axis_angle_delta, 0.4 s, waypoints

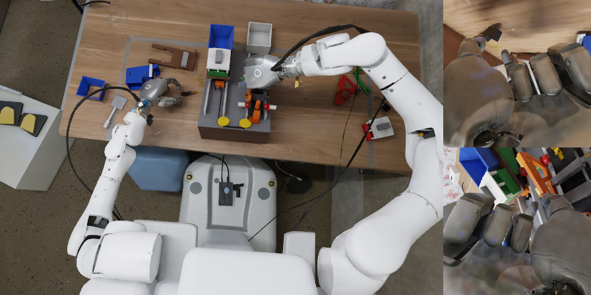R 483 -23 241, 43 4 -90, -7 -99 -8, 10, tips -56 -150 233, -54 -168 233, -29 -143 139, -8 -144 134, 11 -149 126. L 511 241 43, 21 -47 -86, 94 33 5, 30, tips -65 147 220, -63 186 222, -33 153 124, -12 156 120, 8 161 112. Camera 107 43 1037, 20 2 -98, 8 -100 0

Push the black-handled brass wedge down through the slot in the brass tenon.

right position: 0.0 0.0 0.0; rotation: 0.16 -0.71 -0.68 0.1; gripper: 1.3; thumb: 0.0 0.0 0.0; index: 0.0 0.0 0.0; little: 0.0 0.0 0.0
left position: 1.0 -1.6 -3.0; rotation: 0.11 0.05 0.99 6.6; gripper: 3.3; index: 0.0 0.0 0.0; ring: 0.0 0.0 0.0
